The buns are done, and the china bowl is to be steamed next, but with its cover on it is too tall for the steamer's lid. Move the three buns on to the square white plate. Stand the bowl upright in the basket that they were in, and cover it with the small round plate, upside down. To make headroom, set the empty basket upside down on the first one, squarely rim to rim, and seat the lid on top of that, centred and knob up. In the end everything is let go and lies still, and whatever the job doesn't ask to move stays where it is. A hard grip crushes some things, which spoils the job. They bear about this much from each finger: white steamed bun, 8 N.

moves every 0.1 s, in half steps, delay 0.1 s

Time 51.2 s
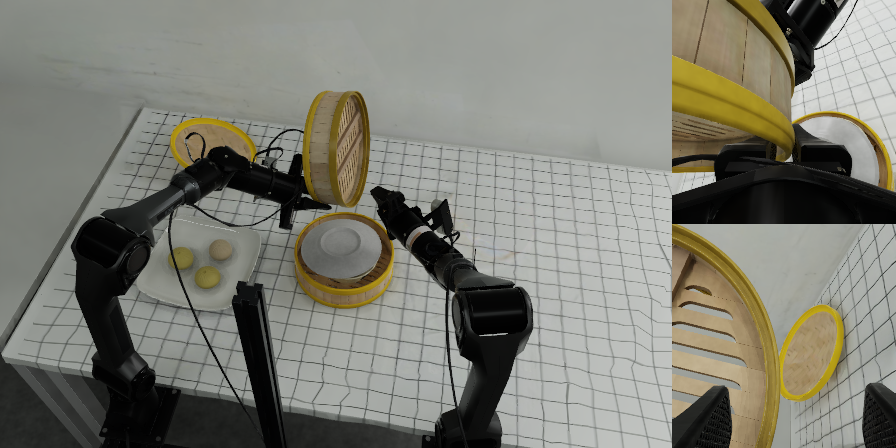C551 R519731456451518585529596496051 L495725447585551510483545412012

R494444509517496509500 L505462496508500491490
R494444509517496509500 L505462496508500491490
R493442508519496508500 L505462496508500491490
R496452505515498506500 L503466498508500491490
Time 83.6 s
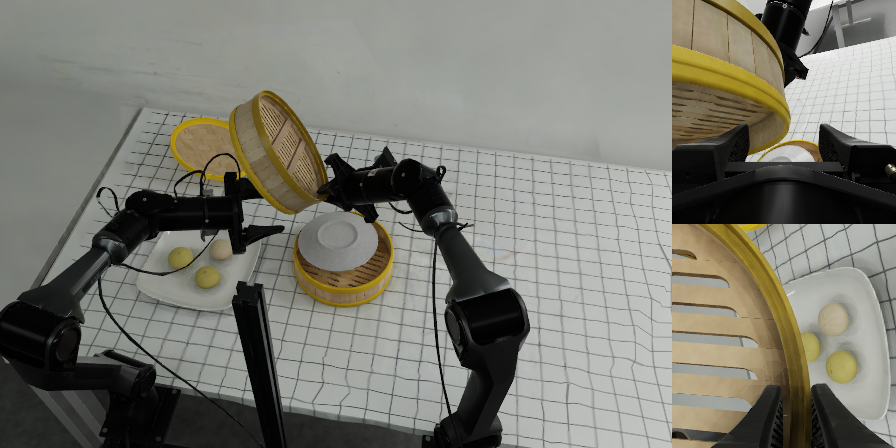C551 R491712442434561544553579471011 L472708426592531525512541409059

R576520527517500472491 L500588556555544559500
R609532537521500461491 L503592563559548561500
R642546540524498449491 L503588566562554558500
R661556536523496442491 L503584566562558555500
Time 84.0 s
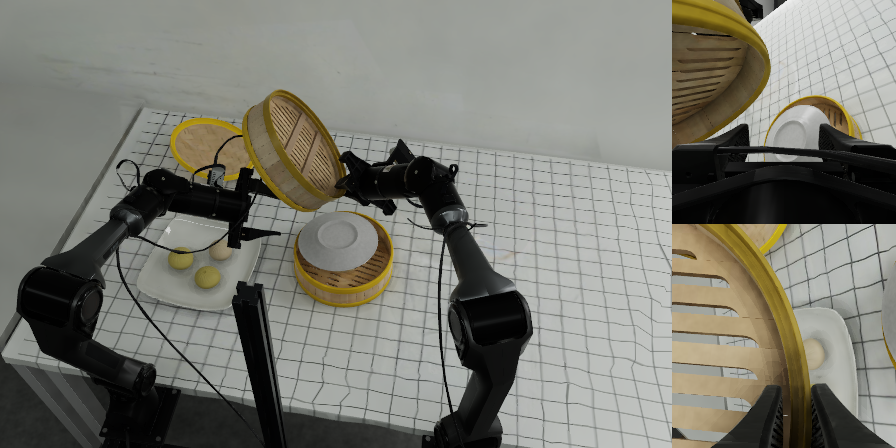C551 R506713448444564553565574481011 L472722436583553516474563427059

R668560525519494435491 L504578568562560551500
R671562516515492433491 L504574568560562549500
R671560503509492433491 L505570572561564547500
R672560495505490434491 L506566574561566547500
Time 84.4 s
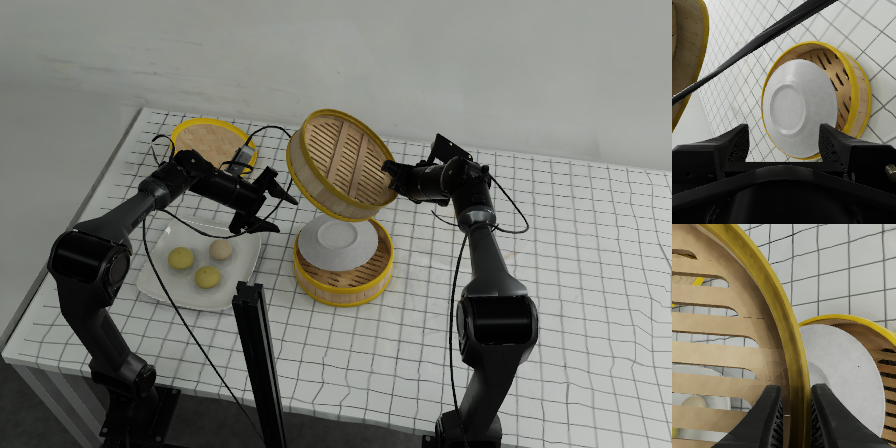C551 R529718453462571560584553491011 L473733446573568511442569458059

R672556485499490436491 L507560575561568544500
R671554477496488435491 L508556577560570542500
R655550469492490443491 L509550578560572542500
R639548464490490450491 L512546582559572541500
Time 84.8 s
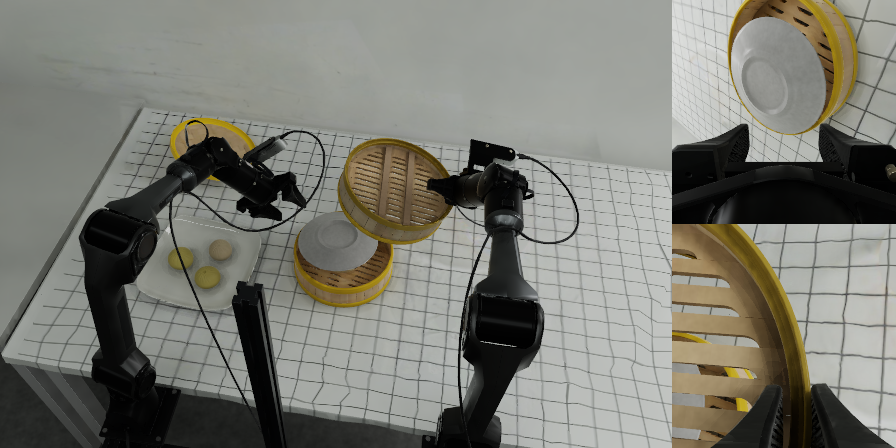C551 R556724452485577561598521499011 L475743459560580510420559506059

R604540468489494466491 L513542580559572541500
R576532475491496474491 L516538581558572539500
R544524482492500486491 L519534578558572539500
R522522486492502493491 L522532579556572540500
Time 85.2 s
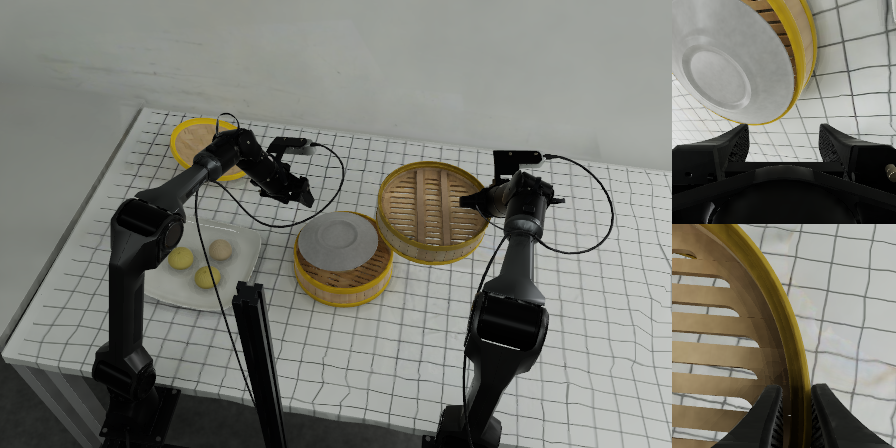C551 R572727449497580560600501503011 L478751471547587515422534553059

R510520487493502498491 L521534567550564535500
R509520488493502500491 L519538558543556533500
R507520490493502500491 L510546540530540523500
R507520490493504500491 L509550531522526516500
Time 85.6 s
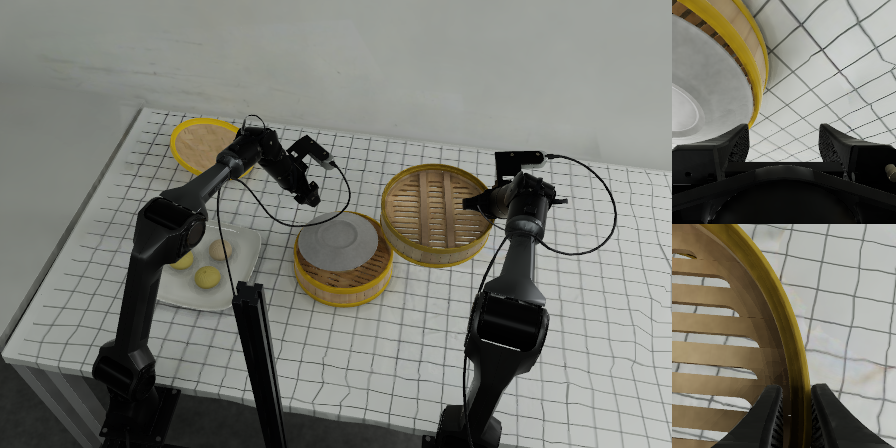C551 R574728449498580560600499504011 L482759482537590521445503583059

R506518491493502500491 L504546522515514506500
R504514492496502501491 L501544514511506504500
R502508496 L500534510507502502500
R500506497 L500522507
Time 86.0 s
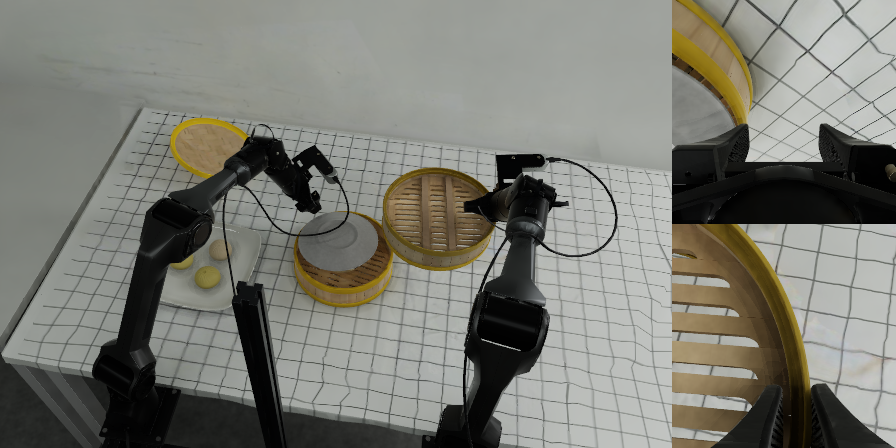C551 R574730447499582558600499503011 L482766484536590524449498586059

L500510507
L499504506
L499502506
L499502506
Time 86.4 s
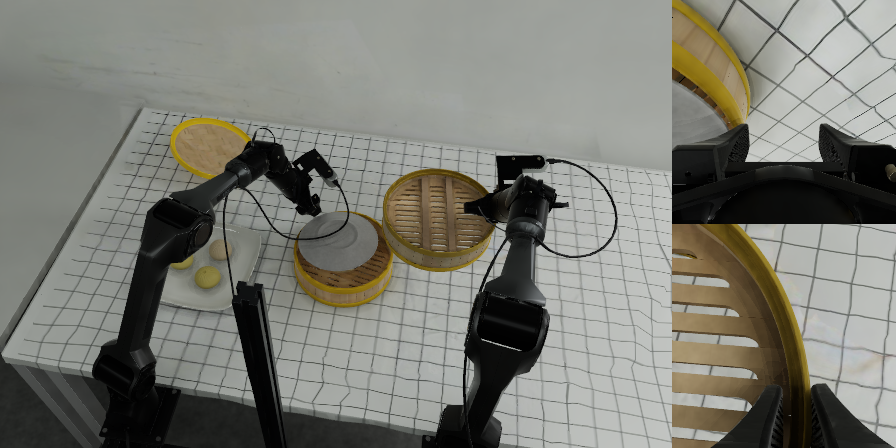C551 R574730447499582558600499503011 L482768484536590524449497586059

L499500506
L501500504
L501500504
hold
hold
